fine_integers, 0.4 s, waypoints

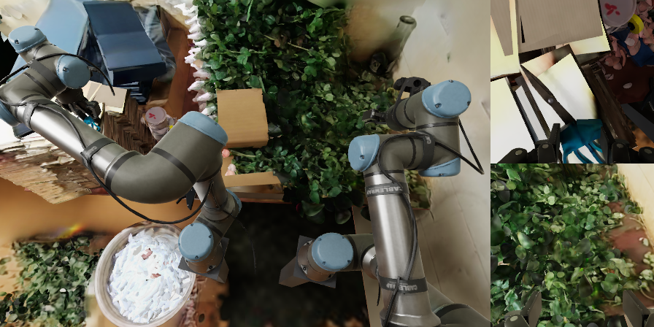R 360 -349 437, 48 -7 -87, -19 -98 -2, 87. L 363 624 378, 0 0 -100, -15 -99 0, 46. Camera -169 49 1098, 48 3 -88, 7 -100 0
35971,-34895,43689,29984,-2905,7835,8740,36312,62396,37828,31278,-2372,-24,4556

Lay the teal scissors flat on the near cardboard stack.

35972,-34895,43692,29984,-2905,7835,8749,36340,62449,37692,31288,-2373,-3,2225
